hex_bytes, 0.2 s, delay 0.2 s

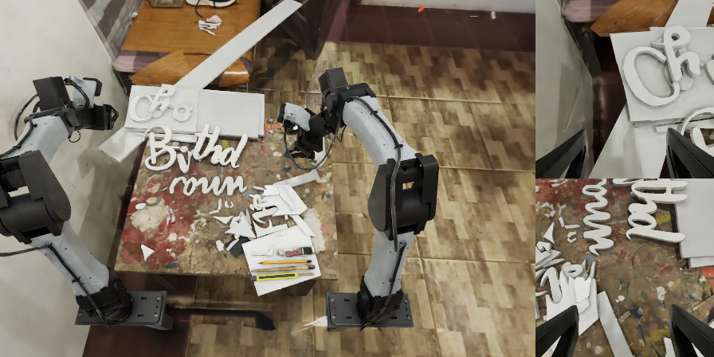R 68 714 499, -64 76 5, 9 1 100, 72. L -463 742 619, 10 68 72, 99 -1 -12, 62. Camera 883, 1 88 48, 100 -1 0

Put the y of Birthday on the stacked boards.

8008008008008008004177FE80E80D8008008005E9
